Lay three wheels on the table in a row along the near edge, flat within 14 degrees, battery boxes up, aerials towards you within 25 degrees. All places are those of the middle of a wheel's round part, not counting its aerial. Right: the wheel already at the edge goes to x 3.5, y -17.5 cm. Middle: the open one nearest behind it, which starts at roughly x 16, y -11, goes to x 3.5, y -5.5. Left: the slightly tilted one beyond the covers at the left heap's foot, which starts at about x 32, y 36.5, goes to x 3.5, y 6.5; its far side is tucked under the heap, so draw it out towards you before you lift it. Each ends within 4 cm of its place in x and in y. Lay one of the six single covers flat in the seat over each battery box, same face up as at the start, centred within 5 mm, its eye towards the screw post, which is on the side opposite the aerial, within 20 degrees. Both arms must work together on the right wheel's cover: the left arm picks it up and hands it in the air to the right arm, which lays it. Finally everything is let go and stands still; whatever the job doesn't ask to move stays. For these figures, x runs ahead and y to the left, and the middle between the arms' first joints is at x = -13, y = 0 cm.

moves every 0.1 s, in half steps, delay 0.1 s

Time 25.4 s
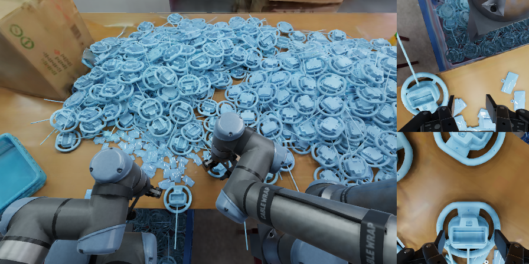C563 R521687308500600500416500446076 L455675279500600500406500534052

R502502498500502500460 L368550511498550500500
L397544507498540500500
R502500498500500500460 L401556508500538500500
R502500498500500500460 L410566507500536500500
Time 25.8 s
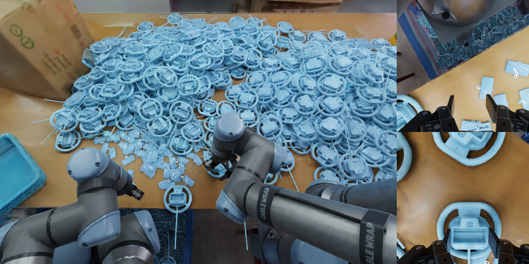C563 R521687308500600500415500447058 L441680280500600500414500551052

R502500498500500500460 L432562505500526500500
R502500498500500500460 L453558502500518500500
R503500496 L474542500500510500500
R505500493 L486528500
